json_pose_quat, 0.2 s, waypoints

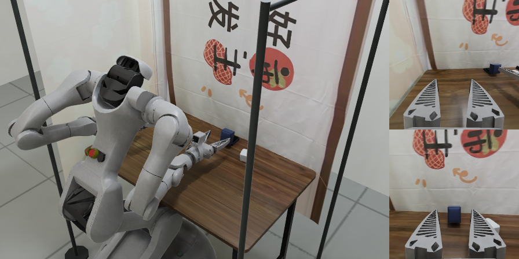R 473 -53 100, 99 7 -9, 7 -100 0, 100. L 353 256 129, 93 -5 -37, -6 -100 0, 99. Camera -836 -997 1244, 63 53 -56, 64 -77 0
{"right": {"position": [0.473, -0.053, 0.100], "rotation": [0.025, -0.739, -0.028, -0.673], "gripper": 0.100}, "left": {"position": [0.353, 0.256, 0.129], "rotation": [0.014, 0.826, -0.025, 0.563], "gripper": 0.099}}

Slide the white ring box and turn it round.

{"right": {"position": [0.480, -0.111, 0.077], "rotation": [0.022, -0.761, -0.036, -0.647], "gripper": 0.101}, "left": {"rotation": [0.013, 0.826, -0.025, 0.563], "gripper": 0.101}}
